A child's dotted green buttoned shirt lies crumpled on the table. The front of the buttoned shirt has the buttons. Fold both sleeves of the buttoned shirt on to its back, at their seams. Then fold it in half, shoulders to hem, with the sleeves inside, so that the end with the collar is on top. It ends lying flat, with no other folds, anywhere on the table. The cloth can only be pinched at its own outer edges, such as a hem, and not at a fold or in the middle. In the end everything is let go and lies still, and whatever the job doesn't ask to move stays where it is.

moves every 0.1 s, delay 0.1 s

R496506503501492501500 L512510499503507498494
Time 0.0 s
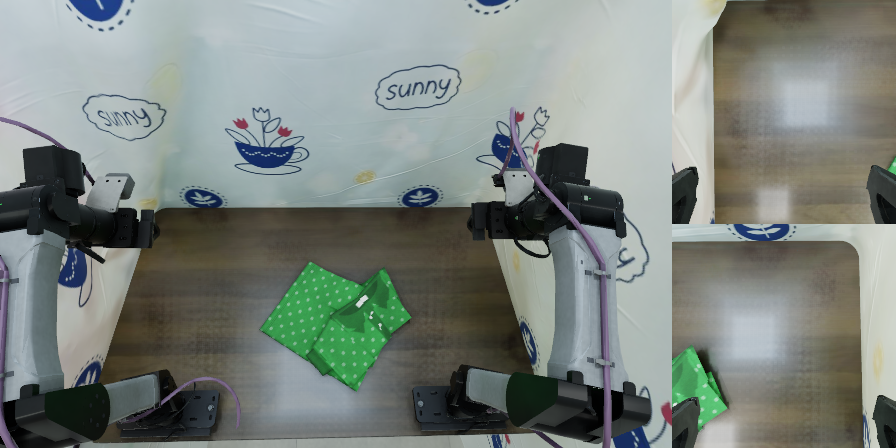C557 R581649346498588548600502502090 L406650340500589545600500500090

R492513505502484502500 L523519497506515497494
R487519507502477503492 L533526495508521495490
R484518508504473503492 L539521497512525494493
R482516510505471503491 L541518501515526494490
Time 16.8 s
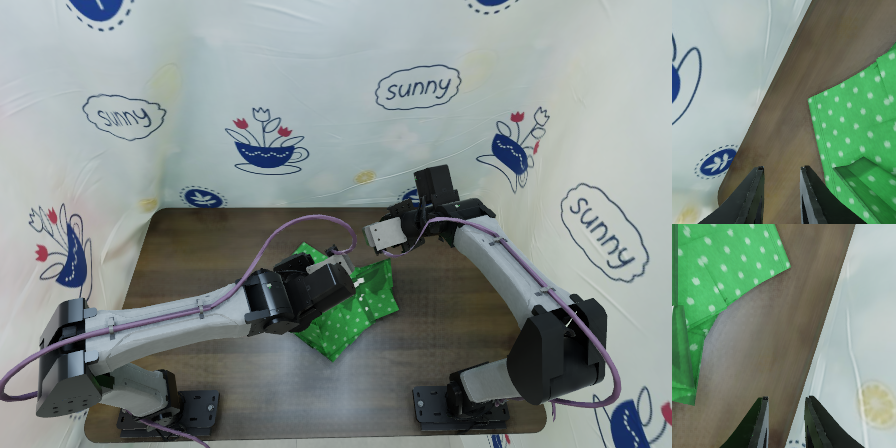C557 R529677359448580530463447577021 L490670335504562579552566445021

R508531486474491494505 L513533490486488483500
R507526484476492496500 L511528491488490485500
R505518483482494498500 L508520493492493490500
R504515484483495498505 L507518494493495492505
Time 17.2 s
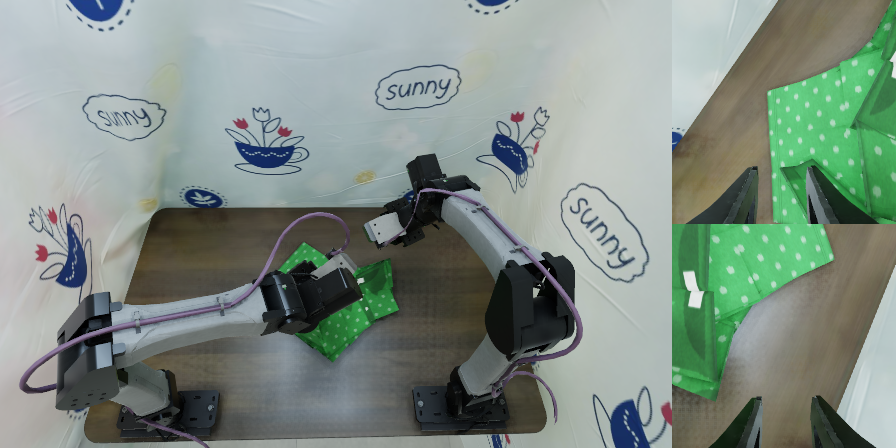C557 R531684360452587513456463582025 L492679332505570571566551445025

R504513484485495499505 L507517496494496493505
R503513488485496499500 L506517496494496494500
R504515487485496499500 L506516496495497495500
R504514486486496499500 L506514497495497495500
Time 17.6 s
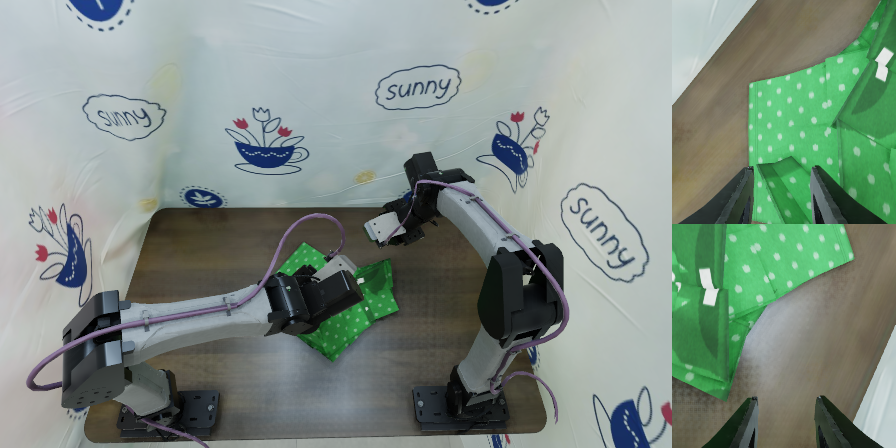C557 R531686360454588507454470583029 L494682331507572569571545446030

R504512487486496499500 L505513497496497495500
R504511487487497499500 L505513498496497496500
R504511488487497499500 L505513497496498497500
R505510486488498500500 L504510498497499498500
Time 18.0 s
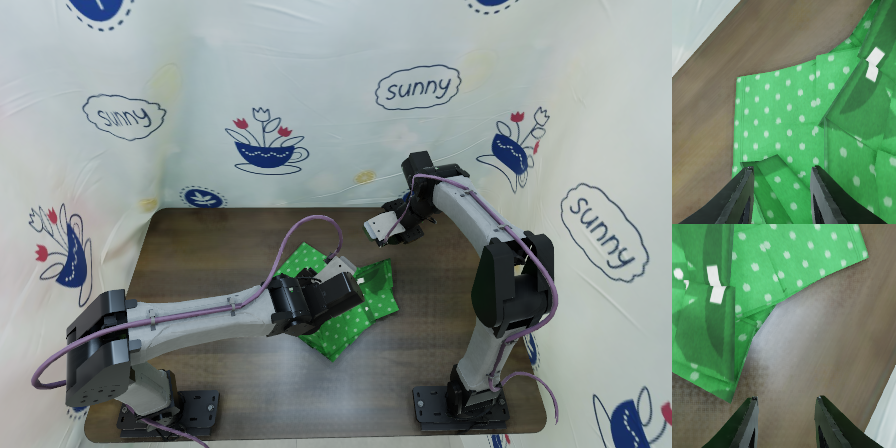C557 R531688360455589501452475584029 L495685330508575566575540447030

R504508486489498500500 L503507498
R504507486491498500500 L502505499
R503506487491498500500 L502504500
R502506487491498500500 L501504500
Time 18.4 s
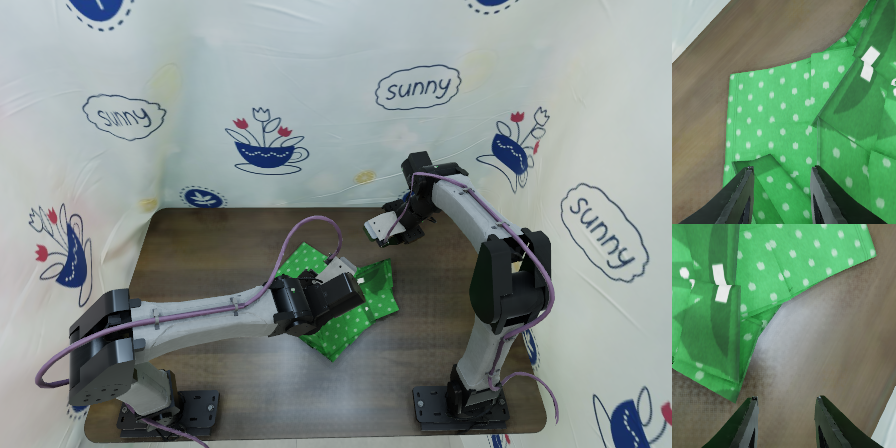C557 R532689360456590499452477585029 L495686330508575565576538447030

R502506487491498500500 L501504500
R502505488492499501500 L501504499
R501503490494499501500 L501503499
R500500494497499501500
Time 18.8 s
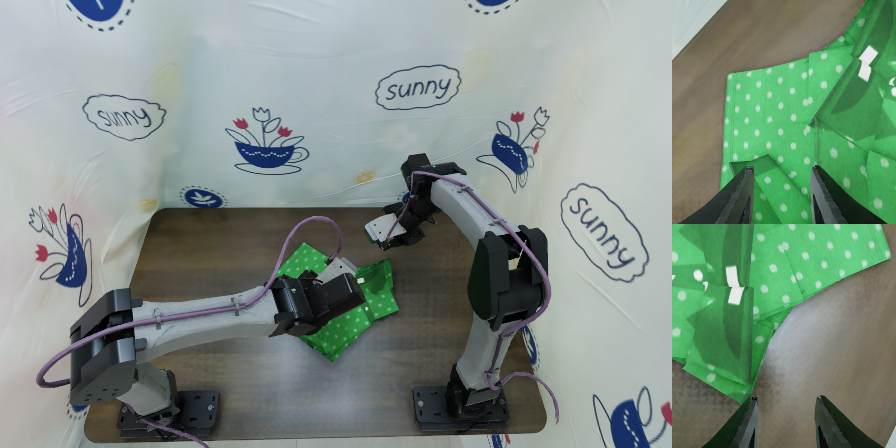C557 R533691358456590493450483585029 L495687330508576565576537446030

R499500496
R499500498
hold
hold
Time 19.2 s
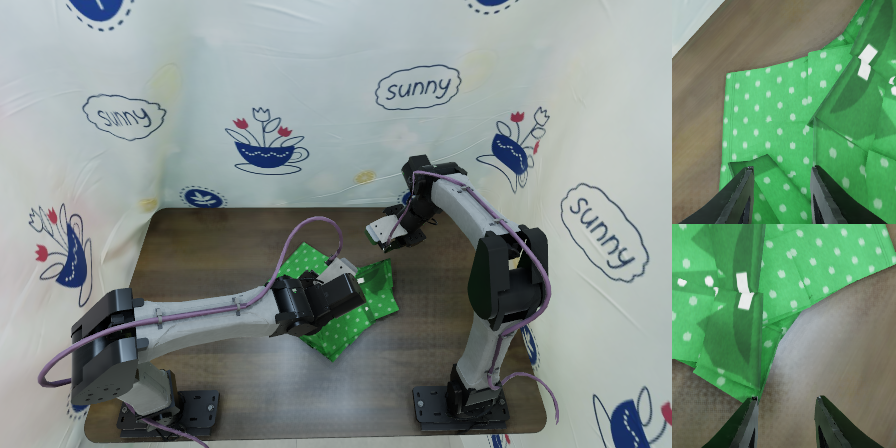C557 R533691357456589491450484585029 L496687330508576565576537446030

hold
R500503496504500503500 L502502495500502504500
R500505492507500505500 L504504491499503507500
R500505490509500507500 L505504489499503509500
R499496498511501506500 L504499492500502507500
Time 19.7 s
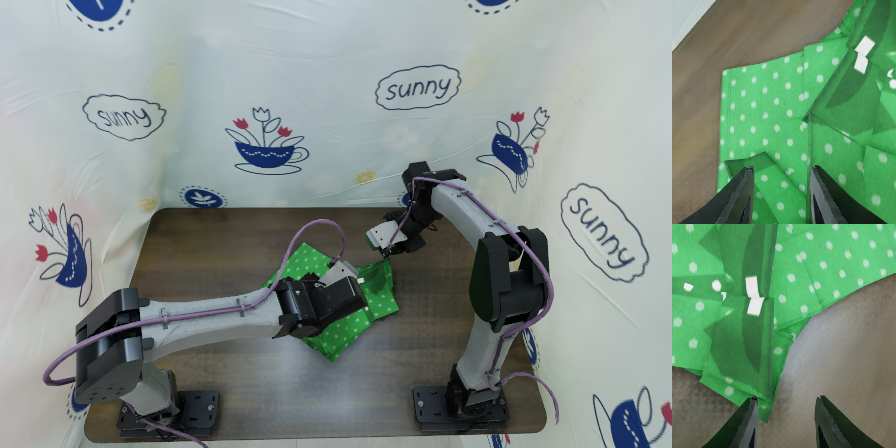C557 R533694353454588490450484585029 L496690328507577563573539445030

R498491504513501506500 L503494494501502506500
R498493504512500506500 L501493496502501505500
R499496500511500506500 L502494495502501506500
R500496499511500506500 L503496495502501507500
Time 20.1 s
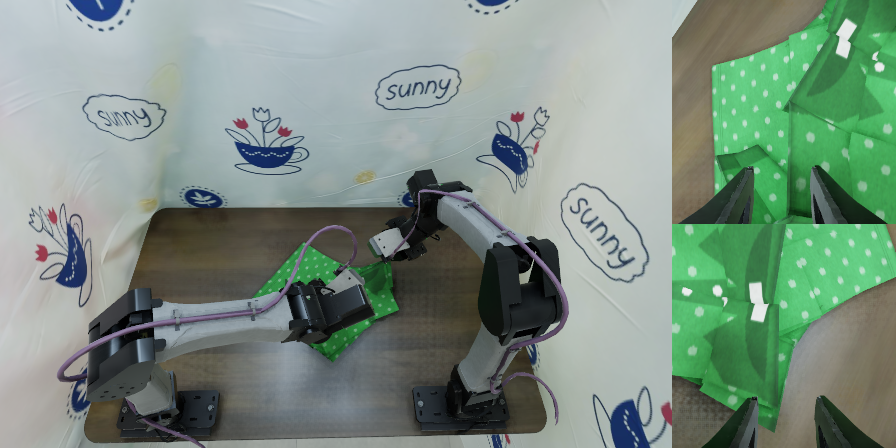C557 R533695352450586496451476584029 L498691326505578562569542441030

R499496499512500506500 L502495495502501507500
R499494502511500505500 L500494497502500506500
R499493504509500503500 L498492499503500504500
R499493506507501502500 L498491502503499502500
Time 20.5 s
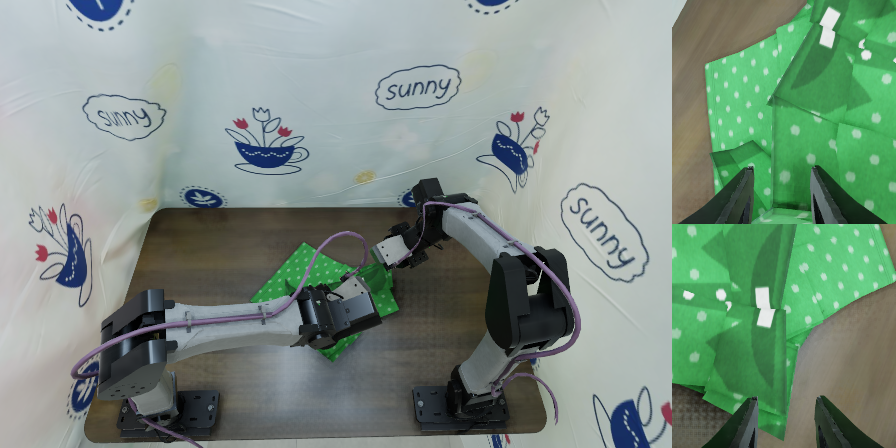C557 R533695350446584501452469582029 L499692323502579561565545439030

R499493505506501501500 L498491503503499502500
R500494503505501501500 L498491503503499501500
R500494502505501501500 L499491503503499501500
R500494502504501501500 L499493503503499501500
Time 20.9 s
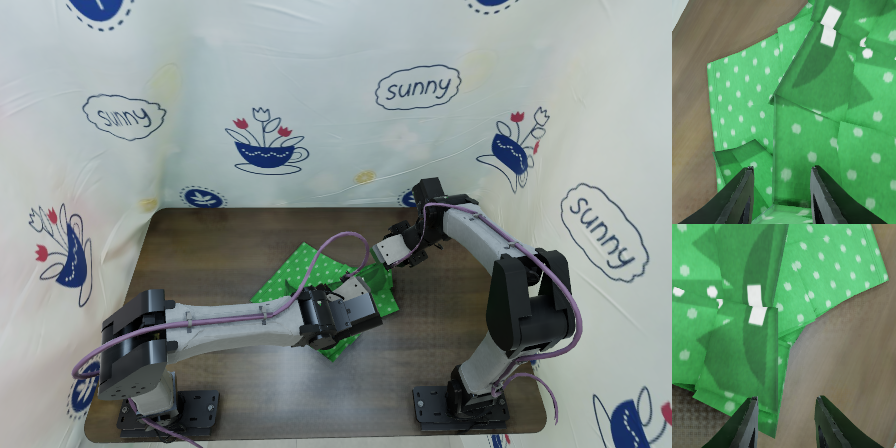C557 R533695351446584504453466581029 L499691323501579562565547440030

R500496502 L500494502
L499498501
L499500500
hold
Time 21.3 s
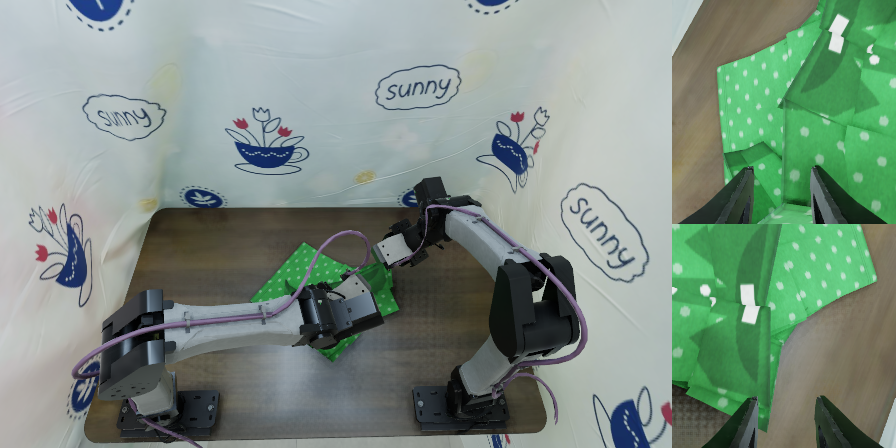C557 R533693351445583506453463580029 L499690324500577563565548441030

hold
hold
R498511497498500500500 L499506500500501501500
R496519495497500500500 L497511501500502502500
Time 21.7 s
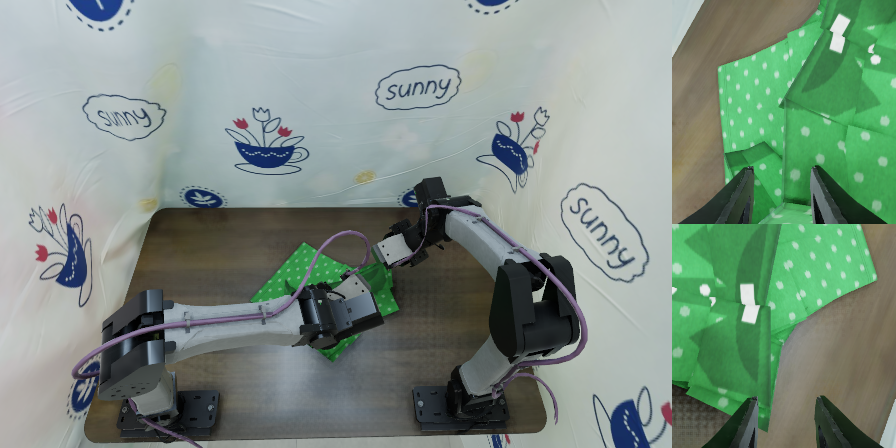C557 R533694351445583506453463580029 L499690324500577564565548441030

R495520495497500499500 L496512500500502503500
R494519497497500499500 L496515502500502503500
R493519500 L498514503501502503500
R493521498497499499500 L498514504501502502500
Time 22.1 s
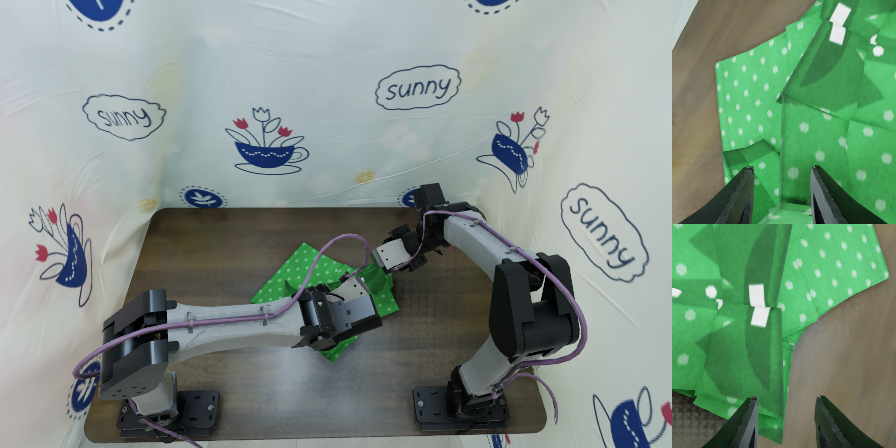C557 R532698350445583506454464582029 L498692324499577563563549441030

R494520498497499499500 L498512504
R494518499 L499511504
R494516500 L500510505
R494517500 L499512505
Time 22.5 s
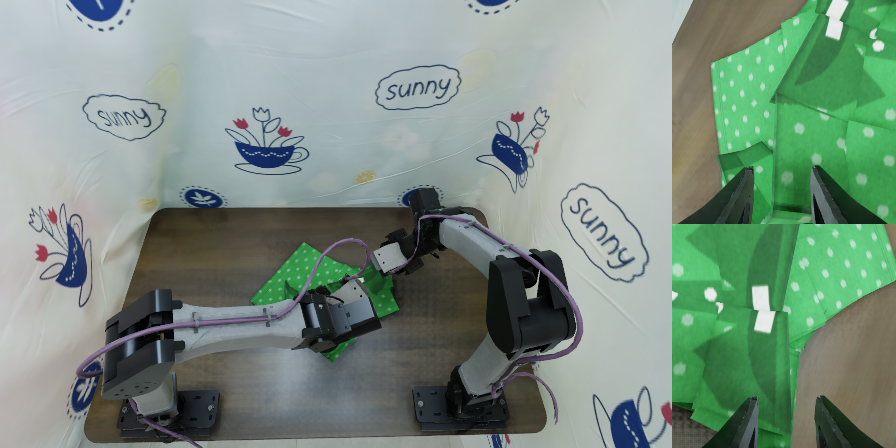C557 R531701350445583505455465582029 L498694324499577564562550440030

R494517499 L498513505
R495516499 L498513506
R496513499 L498510506
R497511499 L498507505
